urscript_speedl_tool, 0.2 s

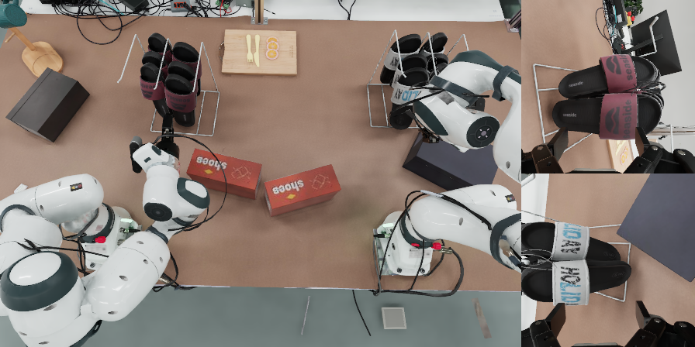R 529 856 492, 14 81 58, 11 56 -82, 85. L -294 882 471, -12 39 91, 21 -89 41, 85. Camera 1108, 0 95 33, 100 -1 0

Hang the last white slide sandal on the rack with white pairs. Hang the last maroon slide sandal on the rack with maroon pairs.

speedl(in_tool([0.000, 0.000, 0.000, 0.00, 0.00, 0.00]), a=5) # right
rq_move(14) # right
speedl(in_tool([0.000, 0.000, 0.000, 0.00, 0.00, 0.00]), a=5) # left
rq_move(13) # left
